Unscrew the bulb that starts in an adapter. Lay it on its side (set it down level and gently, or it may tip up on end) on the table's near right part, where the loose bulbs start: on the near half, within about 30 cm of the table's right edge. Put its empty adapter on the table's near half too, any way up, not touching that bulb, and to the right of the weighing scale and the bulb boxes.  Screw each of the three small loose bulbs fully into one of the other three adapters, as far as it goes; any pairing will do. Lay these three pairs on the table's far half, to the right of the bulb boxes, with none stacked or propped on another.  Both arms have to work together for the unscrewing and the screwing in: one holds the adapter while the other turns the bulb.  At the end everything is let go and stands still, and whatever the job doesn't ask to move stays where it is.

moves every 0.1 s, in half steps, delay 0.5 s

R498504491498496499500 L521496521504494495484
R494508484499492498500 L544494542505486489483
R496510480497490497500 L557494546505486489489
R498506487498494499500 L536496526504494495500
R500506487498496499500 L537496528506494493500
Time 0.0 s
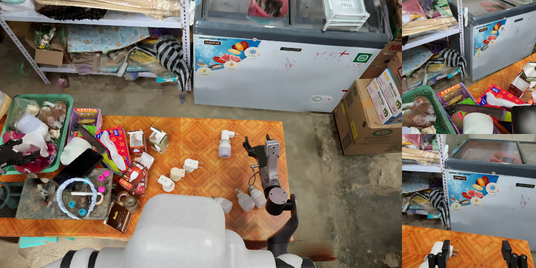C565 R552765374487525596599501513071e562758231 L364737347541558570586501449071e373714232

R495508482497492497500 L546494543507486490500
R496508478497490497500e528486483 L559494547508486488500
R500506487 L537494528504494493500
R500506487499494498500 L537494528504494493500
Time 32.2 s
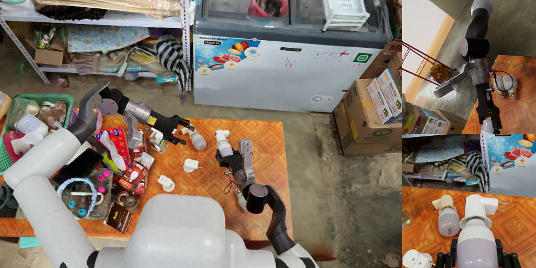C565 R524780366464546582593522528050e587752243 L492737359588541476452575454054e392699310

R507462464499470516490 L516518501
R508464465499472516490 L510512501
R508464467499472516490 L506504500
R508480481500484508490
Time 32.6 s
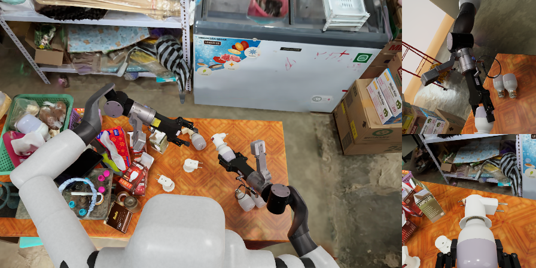C565 R524772359443540572582533546050e597745240 L494740359588541475452575454054e393702310

R503482490500486508490
R494472484500480513490
R497476491501482511490
R492482500500486508490 Le499512496
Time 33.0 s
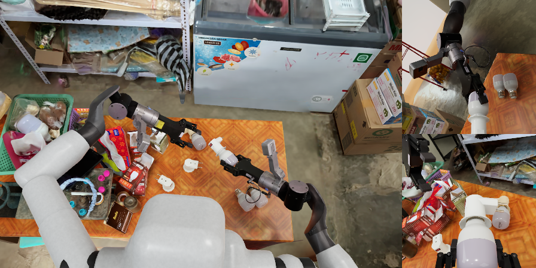C565 R524762350422529555562545564050e606736240 L497743359588541475452575454054e395704311

R490486505500490506490 Le499512496
R489486507500492506490
R490490505500492506490
R490490505501492504490
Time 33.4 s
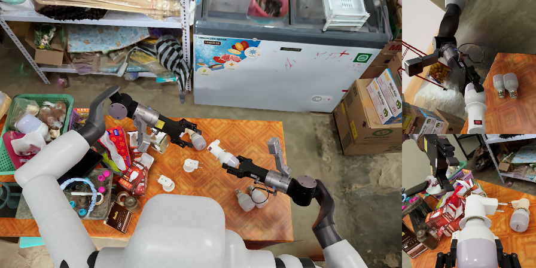C565 R524758347414524545551549571050e608733243 L497743359588541475452575454054e395704311

R490490505501494504490
R491490503501494504490
R493494502499494504490
R497496503
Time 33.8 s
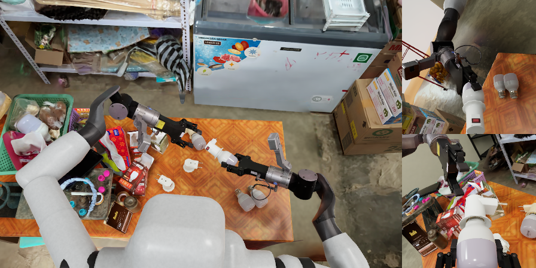C565 R522755347409519537541552575050e608734248 L497743359588541476452575454054e395705311

hold
hold
hold
hold
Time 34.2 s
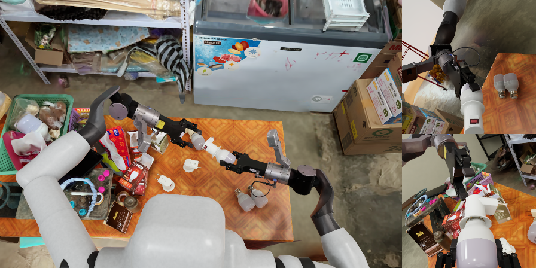C565 R521753348407516533536553577050e608736251 L497743359588541476452575454054e395705311

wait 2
L518514497
L535524496501500498500
L538522493
L529518494
L522512496
L520510498
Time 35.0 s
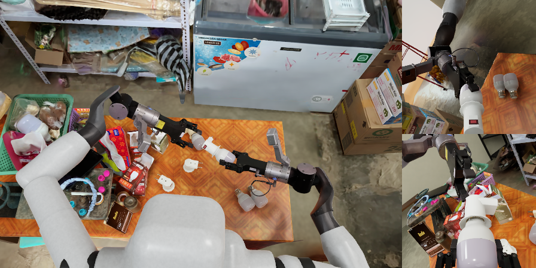C565 R520752348406515532535553577050e608736252 L498744359588541476452575454054e395706311

L516508496e507518498
L511506497e503518497
L511504497
L511504497
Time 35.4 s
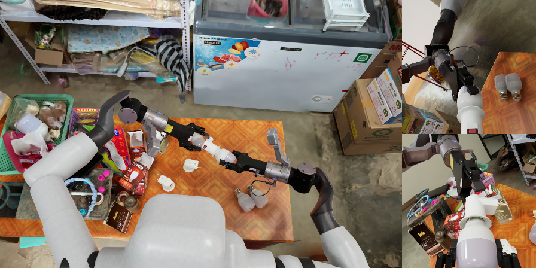C565 R520752348406515532535553577050e608736252 L504748358588541476453575454054e398709313

L511502497
L511502497
L507502498
hold
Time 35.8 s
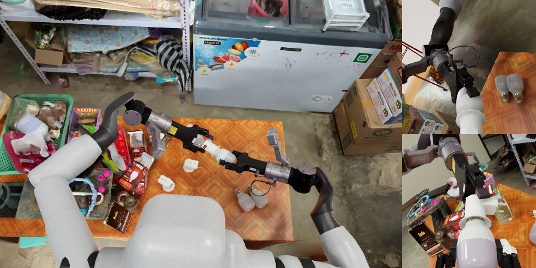C565 R520752348406515532535553577050e608736252 L507750357588540476453575454054e400711313

hold
hold
hold
L499500502502500499460
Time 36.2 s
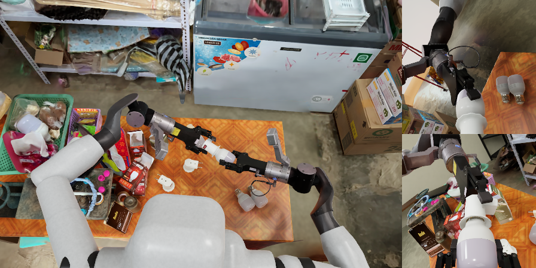C565 R520752348406515532535553577050e608736252 L509750356588540476453575454054e401712313

L499500502502500499460
L500500500500500500460
L500500500500500500468
L500500500500500500468
L500500500500500500468
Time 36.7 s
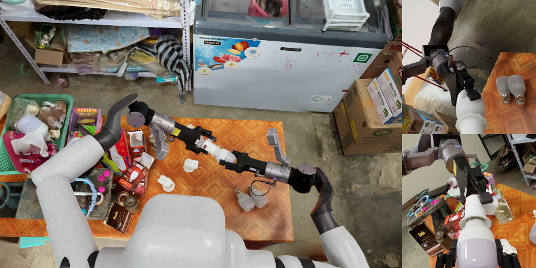C565 R520752348406515532535553577050e608736252 L510750356588540476453575454054e401712313

hold
hold
hold
hold
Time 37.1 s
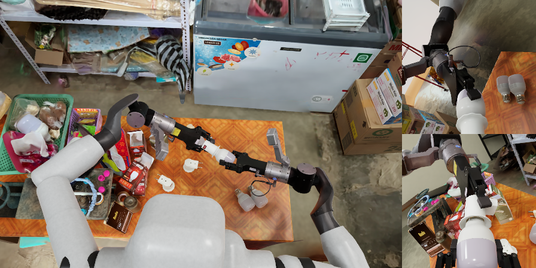C565 R520752348406515532535553577050e608736252 L510751357588540476453576455033e401712313

R500500500515504492490
R500500500528506483490
R501500498531508480490
R501502498532508478490
R501502498532508478490
R501502498531508480490
R501502498531508480490
R501502498531508480490
R501502498531508480490
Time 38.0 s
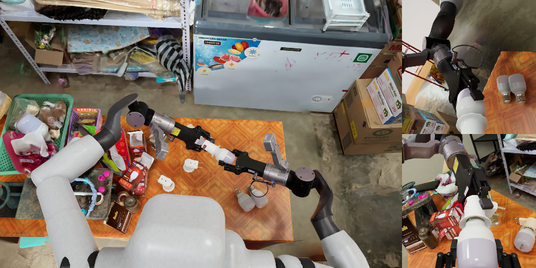C565 R520752349409518538542536583050e608735249 L510750357588540476453576454033e401712313

R501502498531508480490
R501500498531508480490
R501500498531508480490
R501502498531508480490
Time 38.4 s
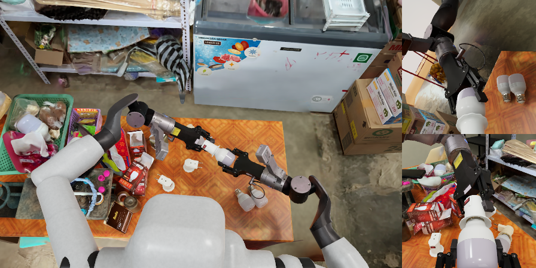C565 R520752349416521550552504586050e609732244 L510750357588540476453576454033e401712313

R500502500530508482490
R500502500529508481490
R502502501529510481490
R502500499530510482490
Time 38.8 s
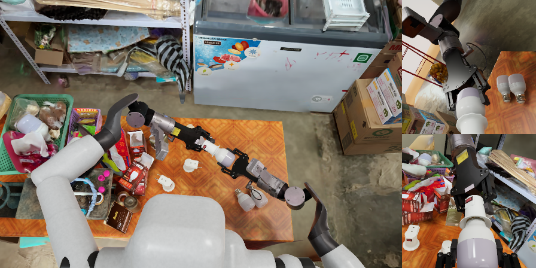C565 R520752349421521558555479581050e609731240 L510750357588540476453576455033e401712313

R502502499530510482490
R505502497531508480490
R505500497530508482490
R505502497530508482490
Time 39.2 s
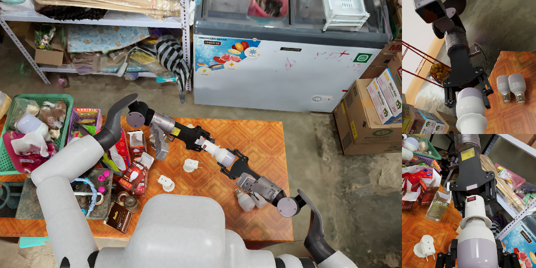C565 R521752349429516568553450568050e608731236 L510751357588540476453576454033e401712313

R504502499530510482490
R510504495517506491490
R517506491
R525508487
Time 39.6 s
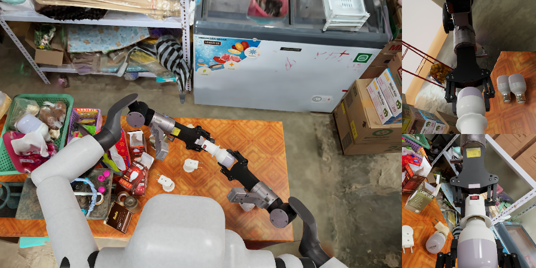C565 R521752349435509575547427550050e606732233 L510750357588540476453576454033e401712313

R527510487 L497502503
R524510489 L497502503
R518510489 L496500505
R516508490 L498498506
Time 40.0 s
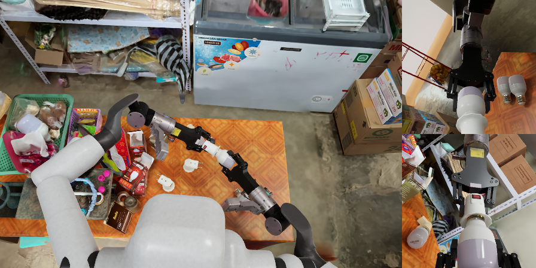C565 R522752348439502579542416535050e604734231 L510750356588540476453576455033e401712313

R513508491 L499498504
R513508491
R513508491
R513508491
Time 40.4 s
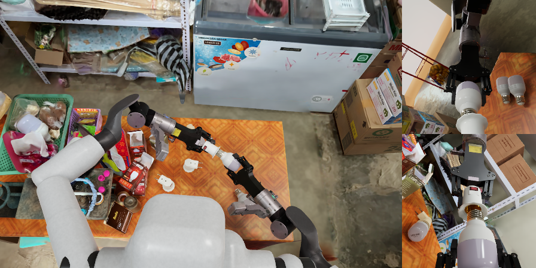C565 R527753346439501579542416534050e606729228 L510751356588540475453576455033e401712313

R507506496
R502506499
R501504498
hold
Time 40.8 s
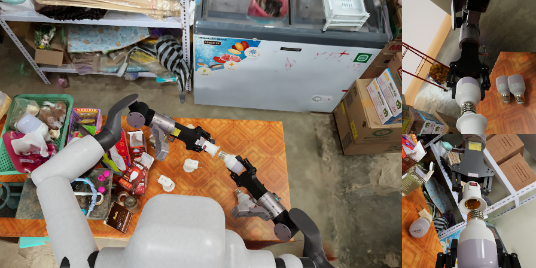C565 R529754344439501579542416534050e607727227 L510751356588540476453576455033e401712313

hold
hold
hold
hold
